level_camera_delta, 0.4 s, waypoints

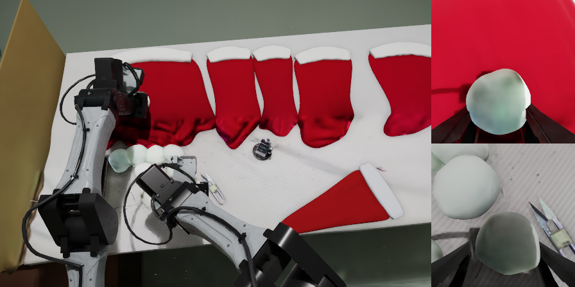R -81 728 219, 0 89 45, 100 -1 2, 71. L -234 680 469, 8 83 55, 99 -1 -13, 45. Camera 748, -1 89 45, 100 1 0

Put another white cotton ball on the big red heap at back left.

R505500509502501501483 L500500500500499500496
